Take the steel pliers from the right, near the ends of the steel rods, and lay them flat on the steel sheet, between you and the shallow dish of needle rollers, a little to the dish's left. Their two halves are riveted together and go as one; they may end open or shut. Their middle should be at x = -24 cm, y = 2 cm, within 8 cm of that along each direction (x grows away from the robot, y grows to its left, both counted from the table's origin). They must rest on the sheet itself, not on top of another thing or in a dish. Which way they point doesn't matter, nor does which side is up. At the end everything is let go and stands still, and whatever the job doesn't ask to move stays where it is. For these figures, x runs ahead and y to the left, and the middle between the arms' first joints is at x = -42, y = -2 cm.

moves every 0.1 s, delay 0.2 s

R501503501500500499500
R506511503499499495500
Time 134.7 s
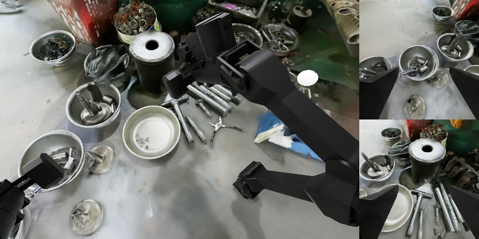C564 R501597341454564561579499561087 L408603267454568557577499564086

R513522507499498490500
R519532509498497485500
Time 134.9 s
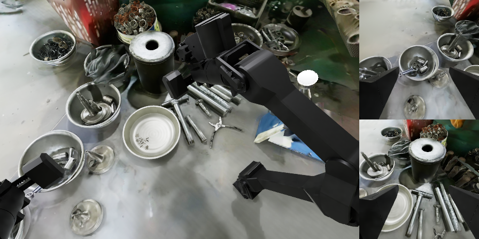C564 R502600341456567560579496562087 L408603267454568557577499564086

R524542508496495481500
R531548507494494479500
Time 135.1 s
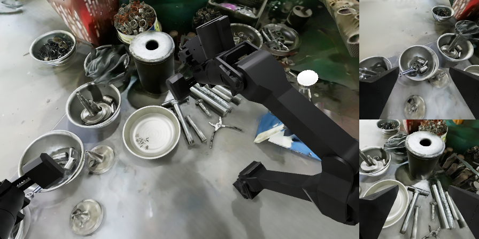C564 R505605343460571559577491563087 L408603267454568557577499564086

R537552504492492477500
R540555500490490477500
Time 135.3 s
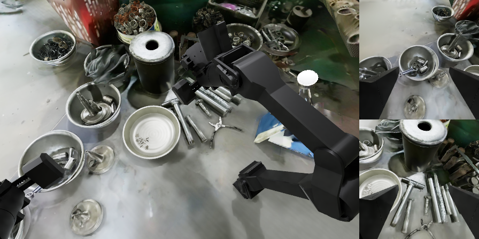C564 R513617344470580552570481569087 L408603267454568557577499564086

R542555495487489478500
R543553489486487480500
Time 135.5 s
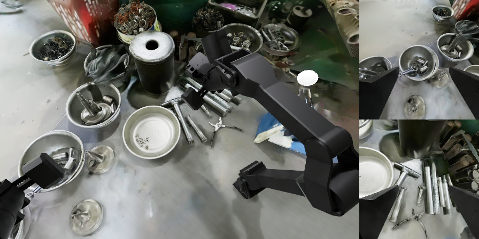C564 R519625344478586546564477574087 L408603267454568557577499564086

R543550484484486482500
R541545480484486485500
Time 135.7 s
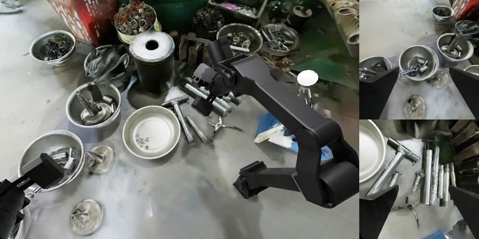C564 R530638340488594532551478583087 L408603267454568557577499564086

R537540477484487488500
R532534475484488492500
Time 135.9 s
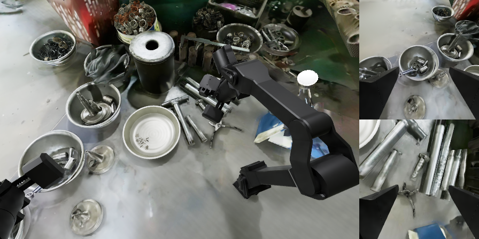C564 R536645337493597522543483589087 L408603267454568557577499564086

R527528475485489494500
R521522478488491496500
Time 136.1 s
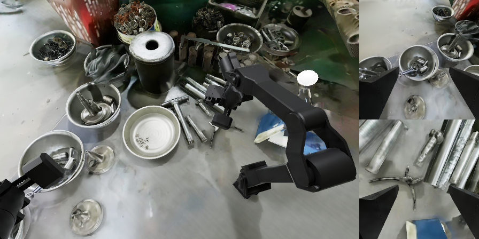C564 R543652332498599511534491593087 L408603267454568557577499564086

R515515484491493498500
R509508490495496499500
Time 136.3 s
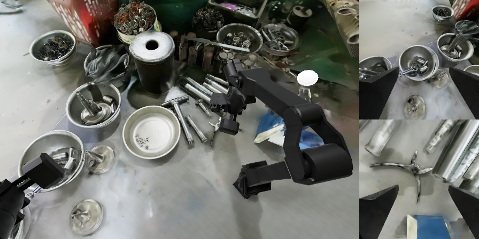C564 R547656327500600501527499596087 L408603267454568557577499564086

R503503496
hold
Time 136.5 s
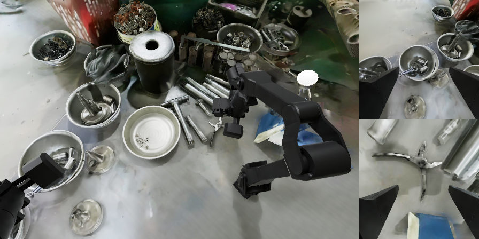C564 R549658325500600497524503597087 L408603267454568557577499564086

hold
hold
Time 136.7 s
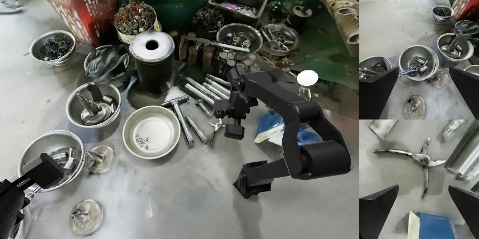C564 R549658325500600497524503597087 L408603267454568557577499564086

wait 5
R500502501500500500460
R500504501500499500460
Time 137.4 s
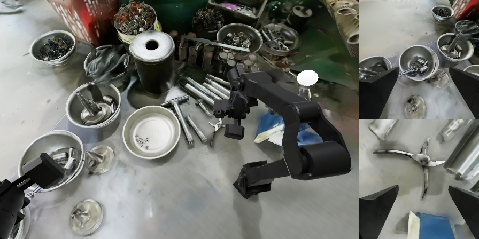C564 R549658325500600497524503597087 L408603267454568557577499564086

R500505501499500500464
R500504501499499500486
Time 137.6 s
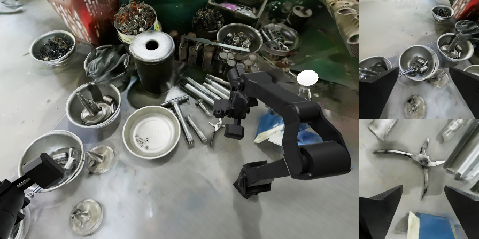C564 R549659325500600497524503597040 L408603267454568557577499564086

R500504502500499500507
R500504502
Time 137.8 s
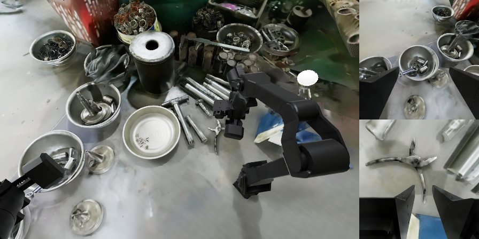C564 R549660325501600496524504597038 L408603267454568557577499564086

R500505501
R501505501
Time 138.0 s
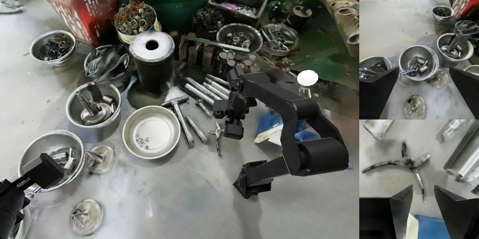C564 R549660325500600497523503597035 L408603267454568557577499564086

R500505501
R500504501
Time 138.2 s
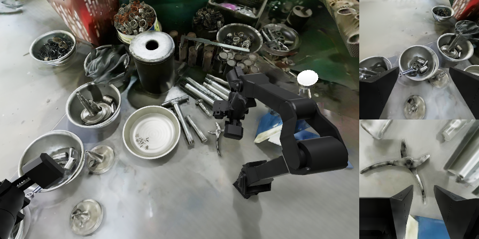C564 R549662326500600497523503597035 L408603267454568557577499564086

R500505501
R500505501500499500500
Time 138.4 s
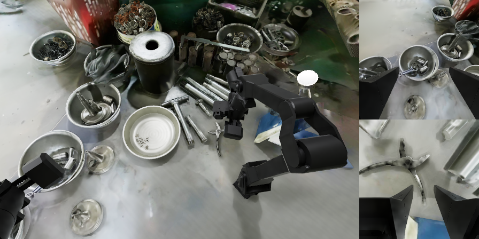C564 R549663326500600497523503597035 L408603267454568557577499564086

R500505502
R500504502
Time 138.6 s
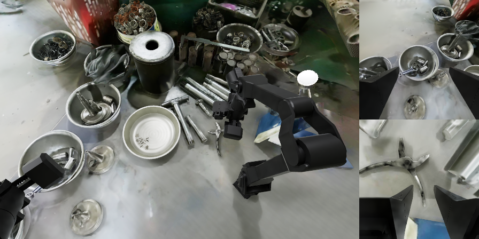C564 R549663326500600497522503597035 L408603267454568557577499564086

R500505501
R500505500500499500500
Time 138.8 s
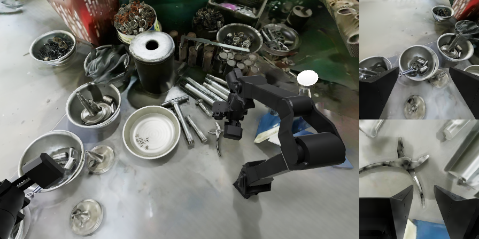C564 R549664326500600497522503597035 L408603267454568557577499564086

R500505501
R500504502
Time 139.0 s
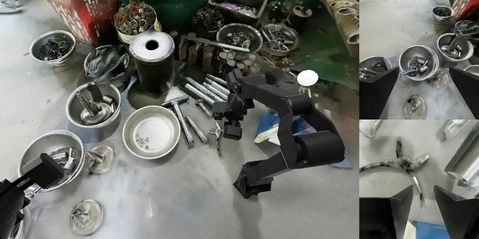C564 R549665326500600497522503598035 L408603267454568557577499564086

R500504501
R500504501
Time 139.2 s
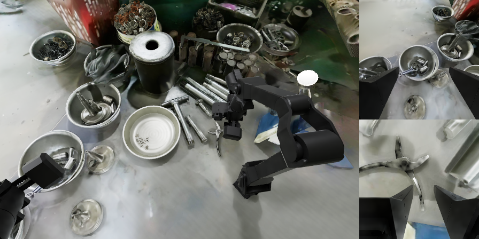C564 R549666327500600497521503598035 L408603267454568557577499564086

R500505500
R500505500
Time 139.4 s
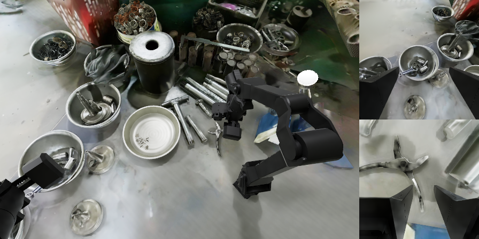C564 R549667327500600497521503598035 L408603267454568557577499564086

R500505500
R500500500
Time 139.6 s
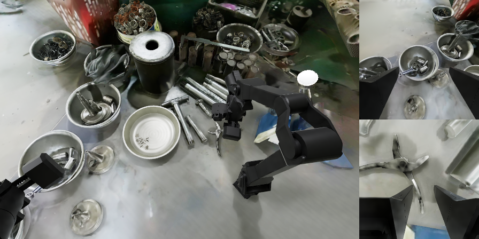C564 R549667327500600497522502598036 L408603267454568557577499564086

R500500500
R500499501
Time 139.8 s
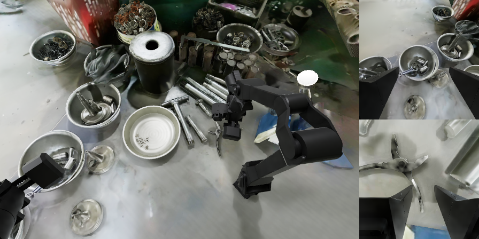C564 R549667327500600497522502598037 L408603267454568557577499564086

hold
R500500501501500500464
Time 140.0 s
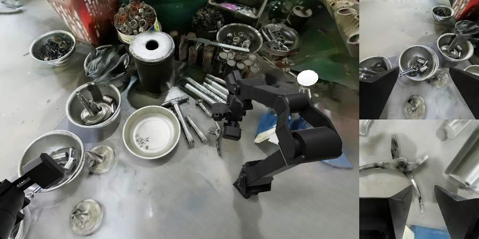C564 R549667327500600497522503598037 L408603267454568557577499564086

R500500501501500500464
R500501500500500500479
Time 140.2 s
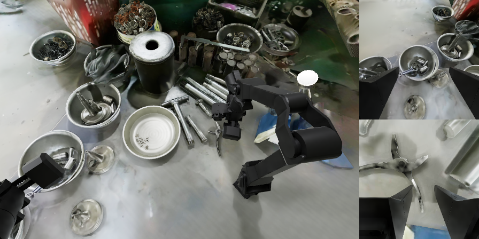C564 R549667327500600497522502598011 L408603267454568557577499564086

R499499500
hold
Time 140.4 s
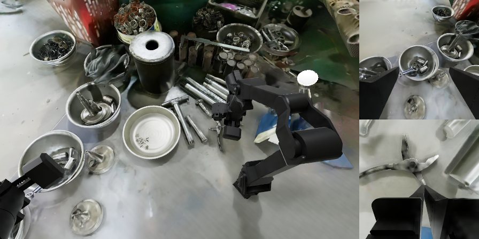C564 R549667327500600498522502598000 L408603267454568557577499564086

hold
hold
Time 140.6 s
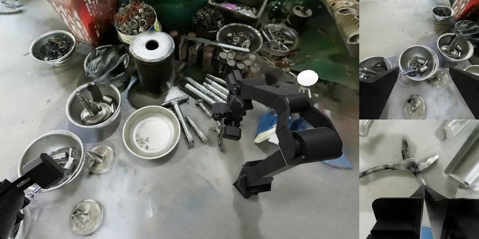C564 R549667327500600498521502598000 L408603267454568557577499564086

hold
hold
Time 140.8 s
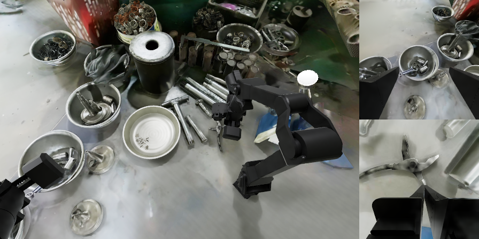C564 R549667327500600498521502598000 L408603267454568557577499564086

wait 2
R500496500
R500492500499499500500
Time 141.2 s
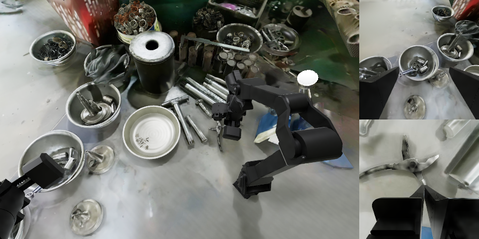C564 R549667327500600498521502598000 L408603267454568557577499564086

R499490501499491500517
R499491501500483500517
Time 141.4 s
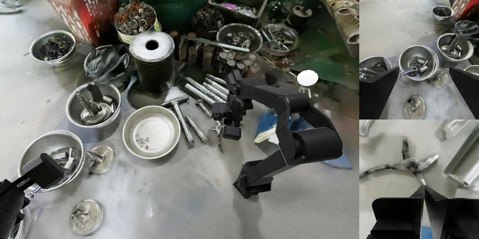C564 R549666328500600498521502598000 L408603267454568557577499564086

R499494501500479500527
R499496502500479500509
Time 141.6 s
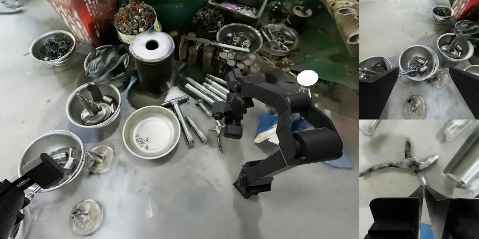C564 R549664327501600496510504599021 L408603267454568557577499564086

R499498502500479500506
R499499502501479500500
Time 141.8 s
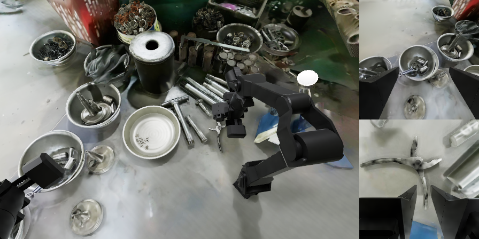C564 R549663328501600496496504600032 L408603267454568557577499564086

R500500501500488500500
R500500500500496500500
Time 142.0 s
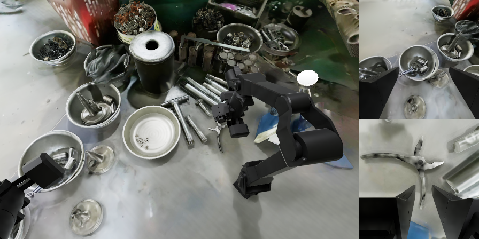C564 R548663328501600496481504598028 L408603267454568557577499564086

hold
hold
